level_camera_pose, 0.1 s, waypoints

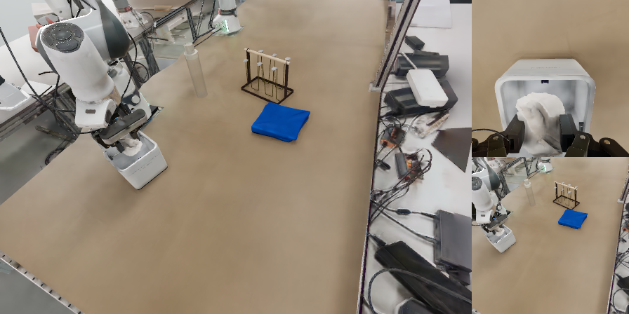R -407 483 505, -19 96 18, -67 0 -74, 38. Camera 645, -9 76 65, 99 11 0
R398621376481596518433500426038

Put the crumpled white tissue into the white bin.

R397628377481597517433500426000
